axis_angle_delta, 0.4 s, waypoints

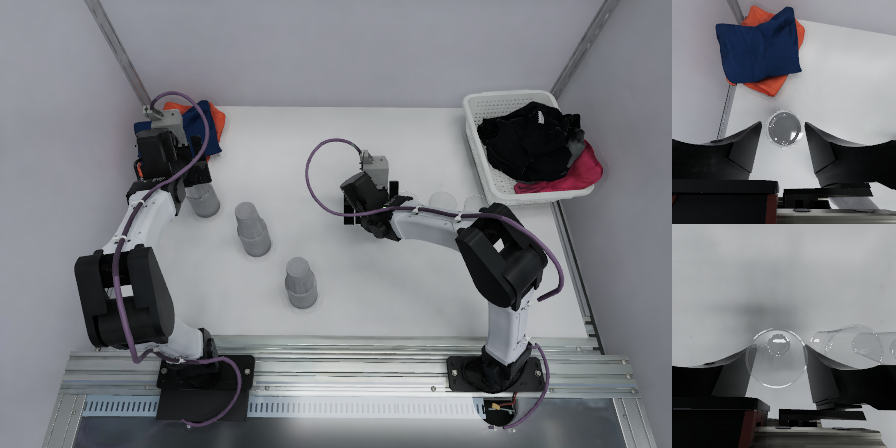R 380 -49 59, 72 -2 -70, 1 -100 3, 78. L 422 383 161, 81 14 -58, 17 -99 -1, 65. Camera -150 36 951, 48 0 -88, 1 -100 0

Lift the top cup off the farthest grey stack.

right position: -0.3 0.0 4.5; rotation: 0.77 0.64 0.04 1.5; gripper: 7.9
left position: 0.1 -0.1 -0.9; rotation: -0.51 0.86 0.00 1.2; gripper: 5.7
